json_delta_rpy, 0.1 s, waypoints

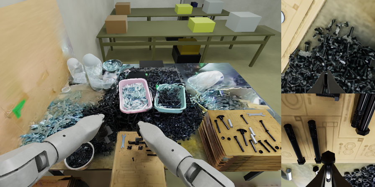R 613 -19 48, 1 -36 -93, 100 1 1, 9. L 635 306 62, -1 -1 -100, -58 82 0, 5. Base. Camera 157 59 920, 74 2 -67, 1 -100 -1

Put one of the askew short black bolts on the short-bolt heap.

{"right": {"position": {"x": -1.4, "y": 6.4, "z": -25.8}, "rotation": {"roll": 0.6, "pitch": 0.4, "yaw": -0.2}, "grip": 0.02}, "left": {"position": {"x": 31.0, "y": 50.3, "z": -9.9}, "rotation": {"roll": -0.3, "pitch": -1.1, "yaw": -0.3}, "grip": 0.00}, "base": {"forward": -0.8, "left": 0.1, "turn_left": 0.0}}
